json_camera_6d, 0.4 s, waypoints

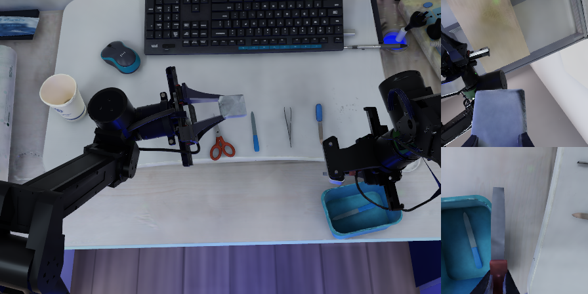R 243 41 826, -23 34 91, -11 -94 32, 11. L 5 -66 795, 98 -19 -5, -18 -98 8, 29. Camera 864, -8 -41 -91
{"right": {"position": [0.243, 0.041, 0.826], "rotation": [-0.966, 0.029, -0.258, -0.114, -0.940, 0.322], "gripper": 0.011}, "left": {"position": [0.005, -0.066, 0.795], "rotation": [0.065, 0.073, 0.995, -0.182, -0.980, 0.084], "gripper": 0.029}}

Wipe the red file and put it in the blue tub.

{"right": {"position": [0.280, 0.089, 0.850], "rotation": [-0.995, 0.067, -0.078, -0.093, -0.912, 0.399], "gripper": 0.000}, "left": {"position": [0.004, -0.067, 0.798], "rotation": [0.072, 0.080, 0.994, -0.185, -0.978, 0.093], "gripper": 0.000}}
